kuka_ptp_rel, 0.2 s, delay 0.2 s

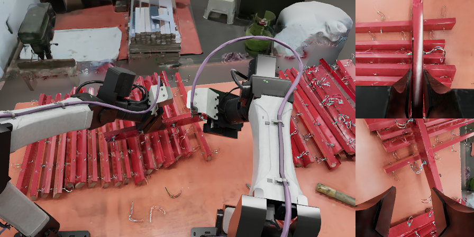R joints -12 64 64 -67 -38 -96, 253 -209 217, 43 54 -72, 89 -11 45, 55. L joints -34 90 58 -7 31 30, 302 -61 144, 25 -80 -55, -97 -23 -10, 15. Camera -182 -95 764, 63 -2 -78, -3 -100 0

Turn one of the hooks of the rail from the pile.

R: PTP_REL {A1 2.83, A2 -2.28, A3 -0.60, A4 -0.93, A5 -1.53, A6 5.48}
R: GRIP(58.0)
L: PTP_REL {A1 -1.47, A2 0.50, A3 -2.21, A4 6.71, A5 -7.89, A6 -13.32}
L: GRIP(0.0)
